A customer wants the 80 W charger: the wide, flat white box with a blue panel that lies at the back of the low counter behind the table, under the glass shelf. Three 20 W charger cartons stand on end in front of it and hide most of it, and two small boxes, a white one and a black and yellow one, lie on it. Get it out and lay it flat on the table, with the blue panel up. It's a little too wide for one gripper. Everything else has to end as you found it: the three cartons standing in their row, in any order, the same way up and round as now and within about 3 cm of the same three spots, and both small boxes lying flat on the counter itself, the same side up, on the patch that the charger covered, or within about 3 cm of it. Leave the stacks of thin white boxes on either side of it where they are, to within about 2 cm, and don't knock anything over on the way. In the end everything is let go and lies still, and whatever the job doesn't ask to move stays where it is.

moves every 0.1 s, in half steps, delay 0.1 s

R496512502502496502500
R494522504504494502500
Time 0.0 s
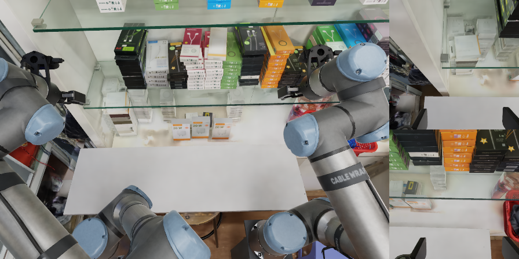C557 R580650381500588548600498504087 L396648374497588548600502504088

R485556511510482507495
R477584516515474509495
R464624524523462514490
R456656529531452518490
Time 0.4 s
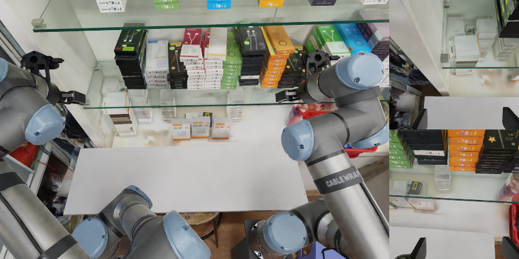C557 R578657382494585552599500512086 L396648374497588548600502504088

R450682533535444520480
R446696534539440521483
R444704534539436519485
R444708532539436519488
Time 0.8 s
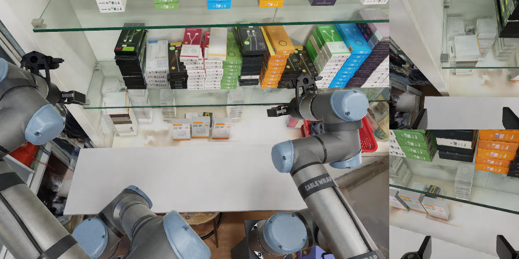C557 R572679387473576559594506535073 L396648374497588548600502504088

R444710528539436515493
R444712526539436515500
R444710524537438511500
R444710522536438508500
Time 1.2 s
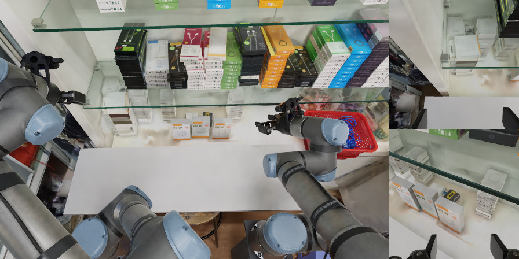C557 R565704392453564561581504559065 L396648374497588548600502504088

R444700530534438506500
R443690536532438506500
R447662551525438510500
R450638565521436511500
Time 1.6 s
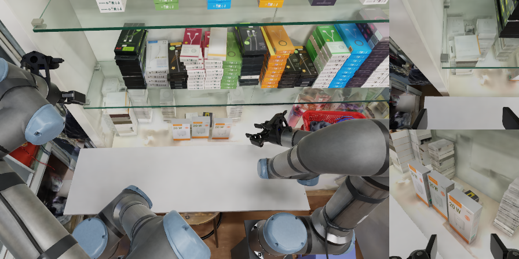C557 R558728397436555554563497578065 L396648374497588548600502504088

R452602583515434515500
R455574599509432519500
R458542613503432520500
R464516622499432522500
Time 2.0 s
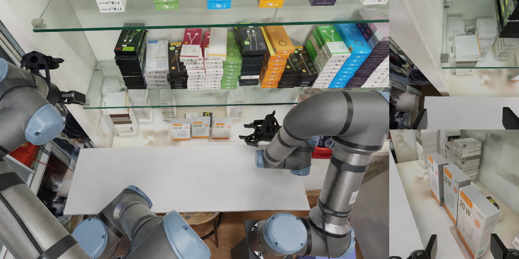C557 R552740407420548536539495592065 L396648374497588548600502504088

R470498614497440520500
R475488603497448520500
R481484579497462516500
R486486559497472512500
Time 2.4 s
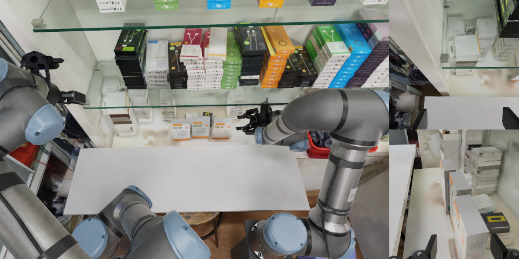C557 R548740420410542514515499599065 L396648374497588548600502504088

R491490538497482508500
R495494522498490504500
R495498512500494502500
R498500506
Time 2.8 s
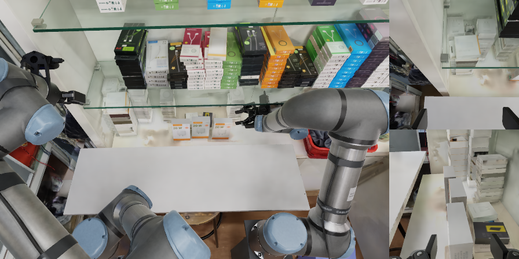C557 R547739425408539507508500600065 L396648374497588548600502504088

hold
hold
hold
hold
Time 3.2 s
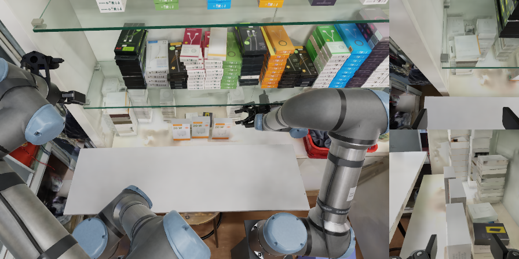C557 R547739425408539507507500600065 L396648374497588548600502504088

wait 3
R492506497500498496500
R486514497498496494500
R468534496499492486500
R452552495499490480500
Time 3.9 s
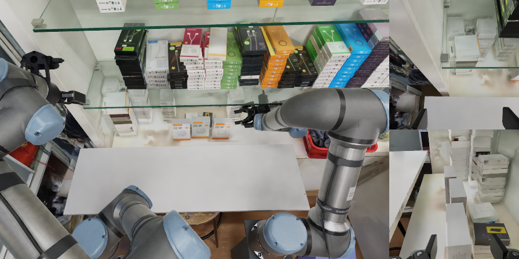C557 R546740425409540506506500600065 L396648374497588548600502504088

R446562494499490480500
R444564496499490482500
R454554497499492486500
R464542498499494490500
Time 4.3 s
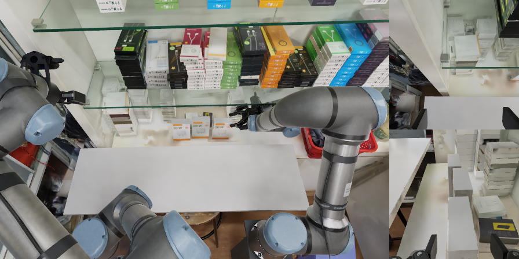C557 R539747424412547502502500600065 L396648374497588548600502504088

R476526498498496494460
R486514501500498496460
R494506502500500498460
R498502500
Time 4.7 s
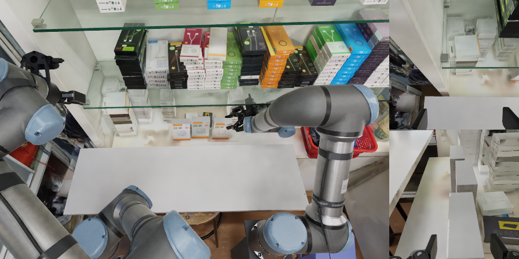C557 R537750424413549500500500600059 L396648374497588548600502504088

R500498500500500500460
R500498500500500500460
R500488498500500500467
R500478498500500500467
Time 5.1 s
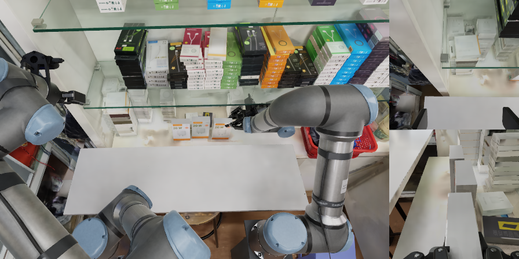C557 R536750424413549500500500600033 L396648374497588548600502504088

R500470500500500500467
R500466500
R500474500
R500482498
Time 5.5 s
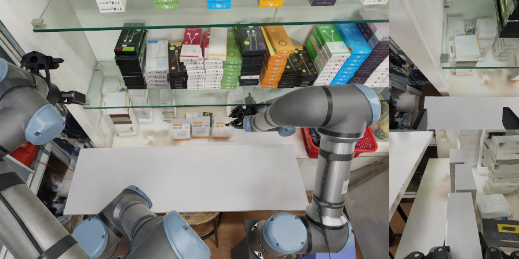C557 R536747424413549500500500600033 L396648374497588548600502504088

R500488498
R500492498
R500496498
R500496500
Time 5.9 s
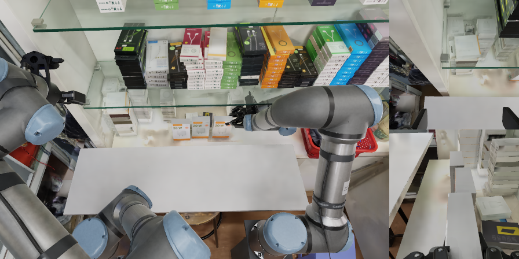C557 R536746424413549500500500600033 L396648374497588548600502504088

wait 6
R508502497500506500490
R515500493500510500490
R535500480500524500490
R556500472500536500490
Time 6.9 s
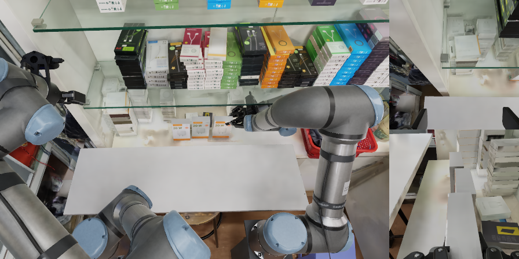C557 R537746424413549502503500600033 L396648374497588548600502504088

R584500472500550500490
R606500475500560500490
R630498501500564500490
R651500524500566500490
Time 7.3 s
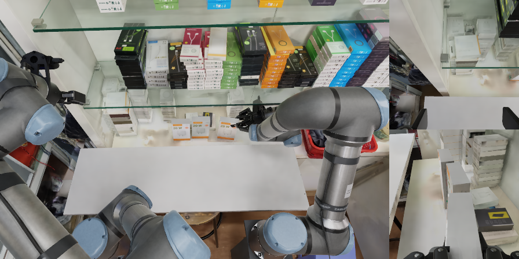C557 R547745421416550521524500597033 L396648374497588548600502504088

R655502548500560500490
R654502564500554500490
R634508565500544500490
R616512562500534500490
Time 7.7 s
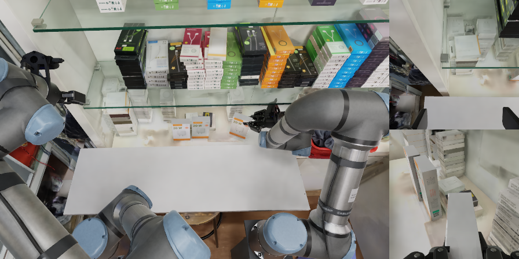C557 R565746427423550540546500589033 L396648374497588548600502504088

R585522546500524500490
R560530532500518500490
R539530521500512500490
R523528512500506500490
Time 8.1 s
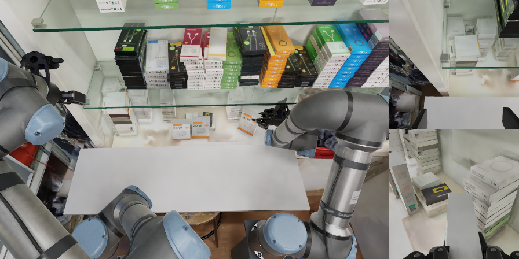C557 R575748432428550548555500584033 L396648374497588548600502504088

R514520507
R508512503
R506508502
R504504500
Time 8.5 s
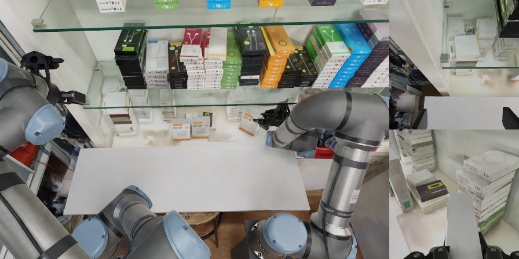C557 R576750433428550548556500583033 L396648374497588548600502504088

hold
hold
hold
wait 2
R498500500500500500535
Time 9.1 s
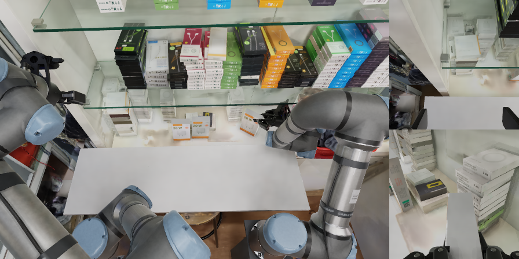C557 R577750433428550549556500583033 L396648374497588548600502504088

R498502500500500500535
R498500500500500500535
R498500500500500500535
R494490504504498502533
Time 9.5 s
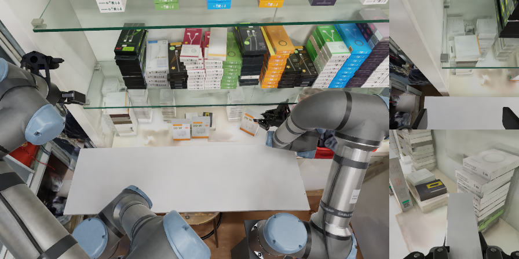C557 R577750433428550549556500583047 L396648374497588548600502504088

R488480505506496504518
R469452512515490509500
R453428519523484512500
R425422511527478512500
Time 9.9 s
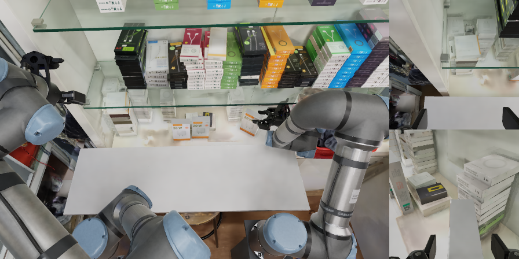C557 R575747434426546549554498584066 L396648374497588548600502504088

R402422501529474512500
R367444479523468510500
R339464457518464505500
R309486449508458503500
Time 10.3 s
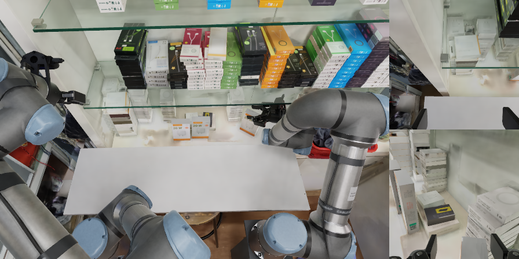C557 R562738434419537545544490589065 L396648374497588548600502504088

R291498448498452500500
R292502460490450499500
R299504473484450501500
R329502485482456501500
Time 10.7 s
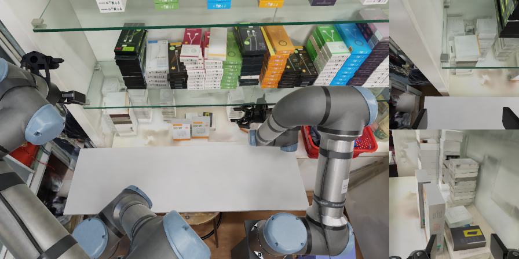C557 R538739428411537527526492596065 L396648374497588548600502504088

R356500492482462501500
R394498497486470499500
R422498499490478499500
R452496499494486500500
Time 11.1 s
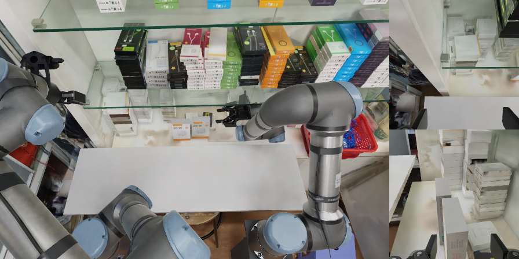C557 R521739427408539511511499599065 L396648374497588548600502504088

R472496500496492500500
R484496501
R492496501
R496498500
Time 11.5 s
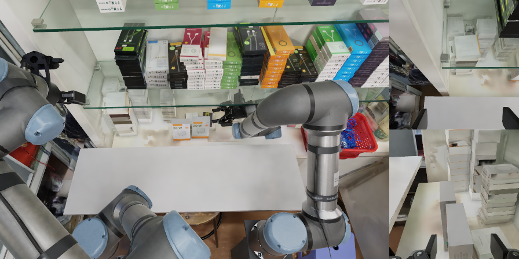C557 R518739427408539507508500600065 L396648374497588548600502504088

hold
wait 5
R494508500500498496500
R488514499500496494500
R470536498499492486500
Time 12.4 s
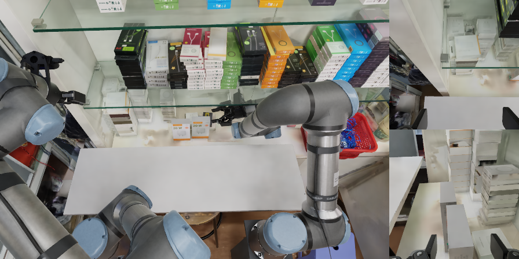C557 R517739427408539507507500600065 L396648374497588548600502504088

R456552497499490480500
R450562497499490480500
R448564497499490482500
R458556499499494486500
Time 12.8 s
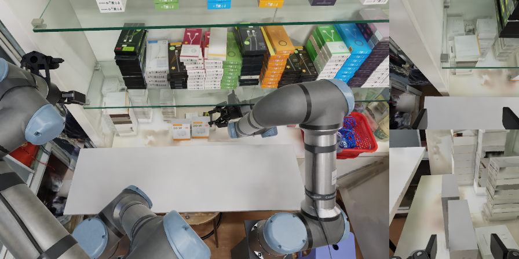C557 R512744427411546503503500600065 L396648374497588548600502504088

R466546500499496490500
R478530501500498494460
R486518499500498496460
R494510500500500498460
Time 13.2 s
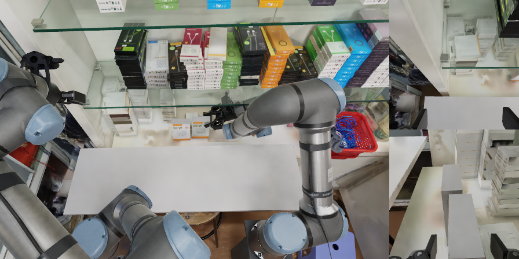C557 R508749427413549501501500600065 L396648374497588548600502504088

R498504500
R500502500500500500460
R500500500500500500460
R500490500498500500467
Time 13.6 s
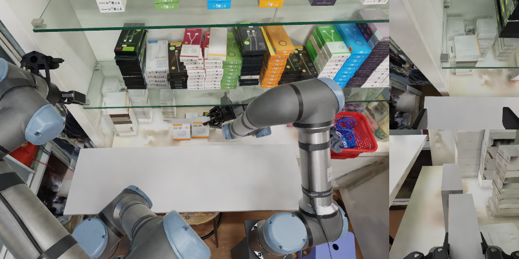C557 R508749427413550501501500600032 L396648374497588548600502504088

R500480500498500500468
R500474500498500500468
R500470500
R500476500
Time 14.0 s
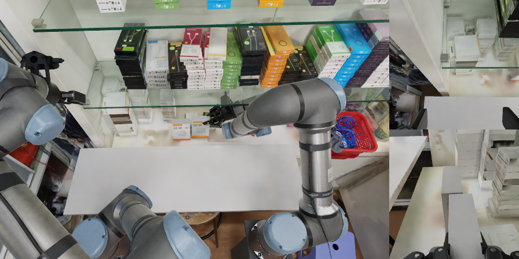C557 R508747427413550501501500600032 L396648374497588548600502504088

R500484498
R500492498
hold
hold
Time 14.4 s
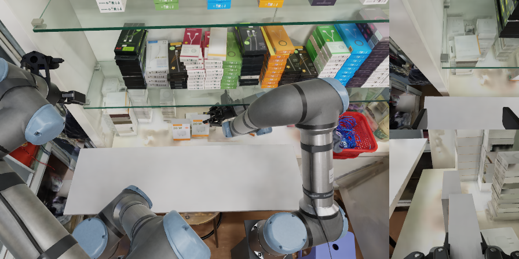C557 R508745427413550501501500600032 L396648374497588548600502504088

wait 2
R507500492500504500490
R513500485500510500490
R530500466502524500490
R548502449502536500490
R584502438502548500490
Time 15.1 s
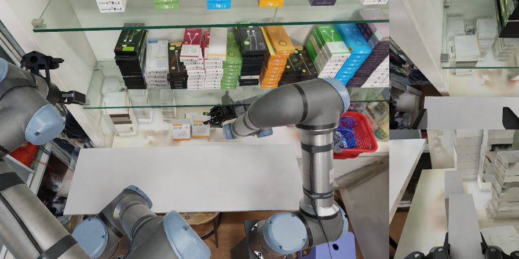C557 R510745424413550506507500600032 L396648374497588548600502504088

R613502431500556500490
R652500438500558500490
R680500444500556500490
R703500458500550500490
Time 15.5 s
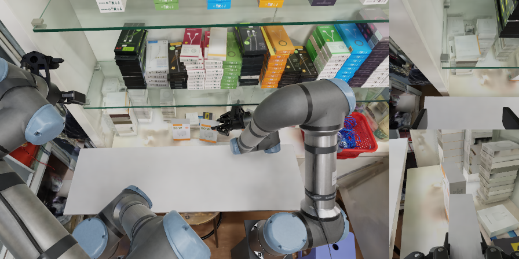C557 R527746415418550527532500595032 L396648374497588548600502504088

R717500468500546500490
R714500478500540500490
R706500484502534500490
R679504488502528500490
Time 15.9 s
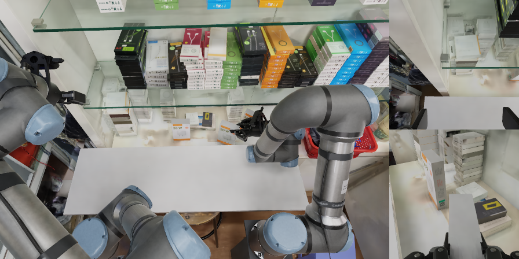C557 R553746412424550541548500588032 L396648374497588548600502504088

R653510490500524500490
R615520492500518500490
R583528494500514500490
R552530495500508500490
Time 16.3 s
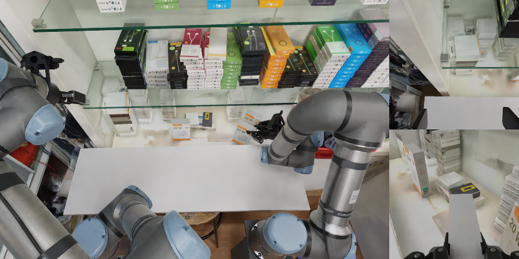C557 R567747411427550547554500584032 L396648374497588548600502504088

R532528498
R518520499
R510514501
R506508500
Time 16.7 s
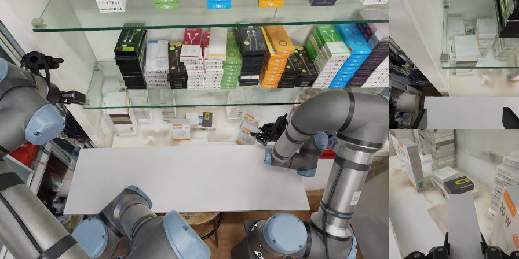C557 R570750411428550548556500583032 L396648374497588548600502504088

R504504502
R502502502
R502502502
hold
R502502500500502500536
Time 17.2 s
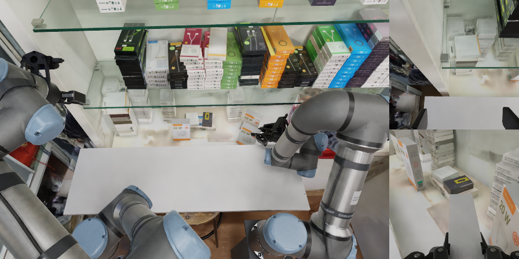C557 R571750411428550548556500583032 L396648374497588548600502504088

R502504500500502500536
R502502500500500500536
R500500500500500500536
R496490502504498498533
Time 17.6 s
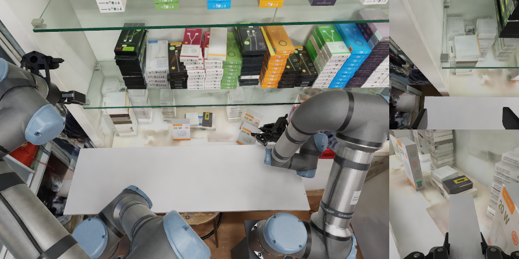C557 R571750411428549549556500583054 L396648374497588548600502504088

R490480503508498499518
R475456508518494497500
R459434513528490496500
R429426507532482498500
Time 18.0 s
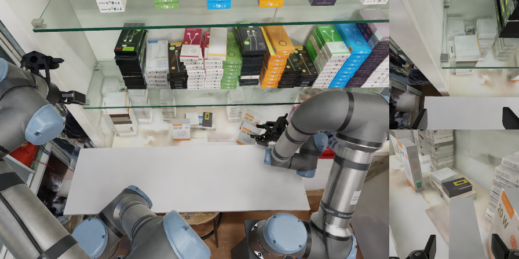C557 R569747412428548550555495583066 L396648374497588548600502504088

R404426502532474500500
R369444487526464506500
R341462475517456509500
R319478476507452511500
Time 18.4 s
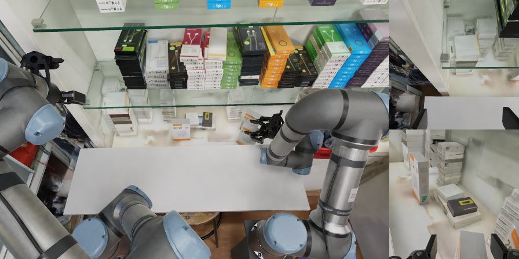C557 R557739412422541547545485588065 L396648374497588548600502504088

R305492481501450510500
R294498498493450510500
R286502516487450507500
R285502536484452505500
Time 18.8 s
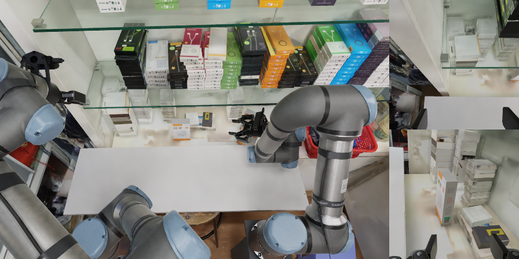C557 R534738411412537530527486595065 L396648374497588548600502504088

R286502552482454503500
R302500559482460501500
R317498562482464499500
R348498554484472499500
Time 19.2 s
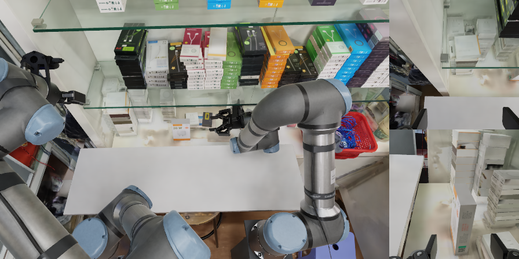C557 R509739417408538511509494599065 L396648374497588548600502504088

R373498546486476499500
R408498534490482499500
R432498524492488499500
R457498513496492500500
